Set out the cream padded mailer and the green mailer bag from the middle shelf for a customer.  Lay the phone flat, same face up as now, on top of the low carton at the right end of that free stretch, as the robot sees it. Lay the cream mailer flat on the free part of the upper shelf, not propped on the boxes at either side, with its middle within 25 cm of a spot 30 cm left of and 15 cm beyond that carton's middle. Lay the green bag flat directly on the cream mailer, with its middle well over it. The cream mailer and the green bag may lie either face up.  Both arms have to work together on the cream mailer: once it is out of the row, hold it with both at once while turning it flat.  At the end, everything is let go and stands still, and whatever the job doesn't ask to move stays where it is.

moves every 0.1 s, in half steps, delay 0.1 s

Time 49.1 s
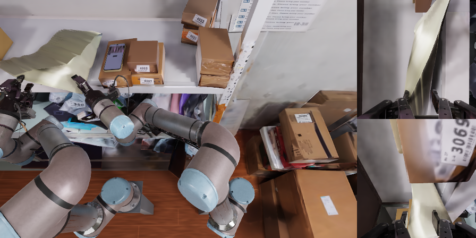C560 R398648382428501569500600498047 L348647381498502600500600498044

R496532500 L502536504
R496520498 L502522504
R496512498 L502514502
R498508496 L502508502
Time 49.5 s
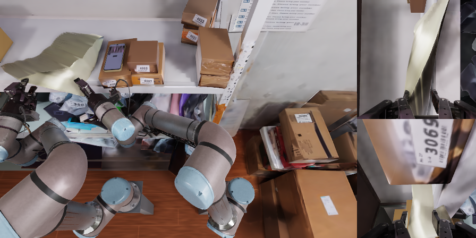C560 R398652382428501570501600499047 L348652381498502600500600498044

R498504496 L504504502
R498502496
R496500496
R496500496
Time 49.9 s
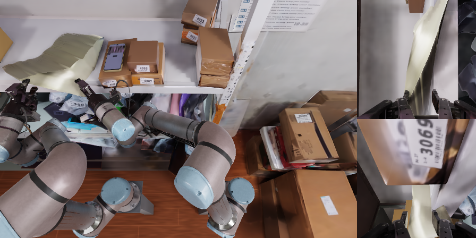C560 R398653382429501570501600499047 L348653382498502600500600498044

R496498496
R496498496
R498498498 L502498502
L502498500
R498498498500498500524 L504496500502500500526
R498498498500498500524 L504496500502500500526
R498498498500498500524 L504496500500500500526
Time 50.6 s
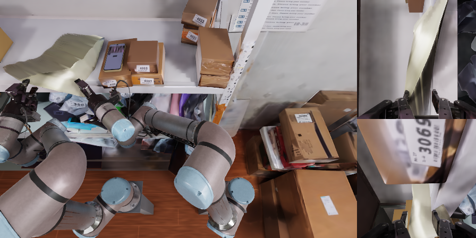C560 R398653382428501570500600499047 L348653382498502600500600498044

R498498498500500500524 L504496502500500500526
R500500500500500500521 L504496502500500500526
L500496500500500500509
L500496500
